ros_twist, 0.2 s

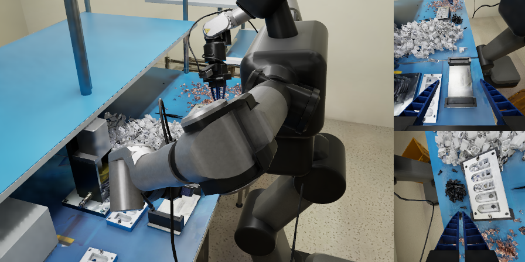R 248 -323 87, -21 42 -88, 92 -22 -32, 7. L 238 240 111, -5 -74 -67, -100 7 0, 102. Camera -49 917 755, 26 -81 -54, -95 -30 0

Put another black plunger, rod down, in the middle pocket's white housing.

right_twist: {linear: {x: 0.105, y: 0.018, z: 0.058}, angular: {x: 1.00, y: -0.40, z: 0.09}}
right_gripper: {position: 0.001}
left_twist: {linear: {x: 0.000, y: 0.000, z: 0.000}, angular: {x: 0.00, y: 0.00, z: 0.00}}
left_gripper: {position: 0.102}
